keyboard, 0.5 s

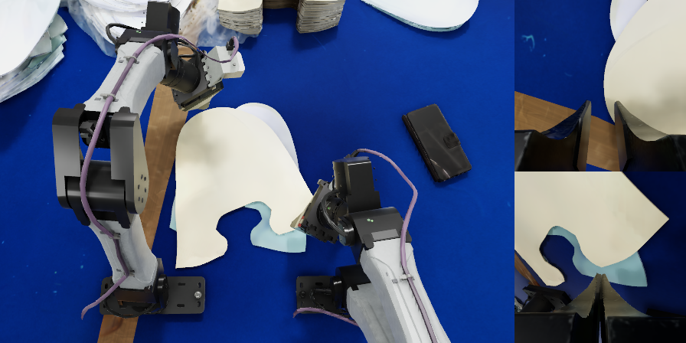R 95 815 136, -37 88 30, 79 47 -39, 0. L -98 808 400, 53 84 14, 26 1 -97, 25. Camera 865, 2 96 28, 100 -2 0

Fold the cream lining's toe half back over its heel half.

R> f1 s1 L> x1
